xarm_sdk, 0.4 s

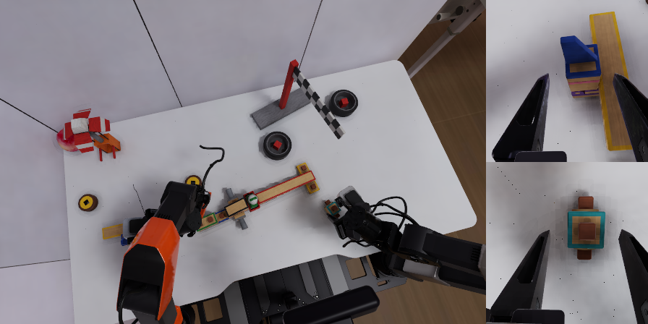R 184 -191 51, 49 15 -86, 27 -96 -2, 54. L 254 356 96, 2 85 -52, 99 -8 -10, 52. Camera 177 86 823, 27 -7 -96, -26 -97 0
right.set_servo_cartesian([183.9, -191.2, 51.0, -178.9, -30.6, 15.3])
right.set_gripper_position(493)
left.set_servo_cartesian([254.4, 356.3, 96.3, -169.7, -57.8, 76.4])
left.set_gripper_position(474)

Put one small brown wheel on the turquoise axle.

right.set_servo_cartesian([189.2, -191.6, 18.8, -180.0, -29.5, 16.0])
right.set_gripper_position(130)
left.set_servo_cartesian([255.3, 372.3, 107.4, -151.1, -48.5, 57.1])
left.set_gripper_position(489)
